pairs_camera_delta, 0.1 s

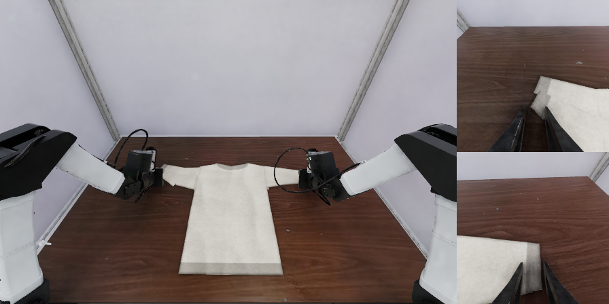R 305 94 759, 7 -3 100, 100 4 -6, 30. L -289 87 773, -3 -5 100, 100 0 3, 29. Camera 575, 0 -77 -63

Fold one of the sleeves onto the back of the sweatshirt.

R: position x=+3 y=+6 z=+7 rotation rx=-0.3 ry=+0.0 rz=+0.0 grip=-10 | L: position x=-2 y=-1 z=+6 rotation rx=-0.5 ry=+0.3 rz=+0.4 grip=-9
